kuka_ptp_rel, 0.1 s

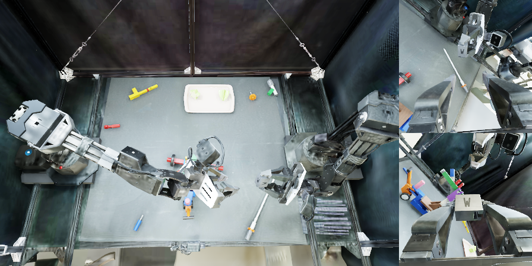R joints 74 0 71 -104 97 105, -133 -212 213, 6 98 17, 53 -18 83, 37. L joints -25 15 -10 45 42 -94, -160 -102 287, 13 -84 -53, -75 -44 50, 44. Camera -319 -5 974, 41 -2 -91, -2 -100 2

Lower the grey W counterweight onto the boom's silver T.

R: GRIP(0.0)
L: PTP_REL {A1 0.08, A2 0.77, A3 0.37, A4 2.88, A5 -0.81, A6 -2.08}
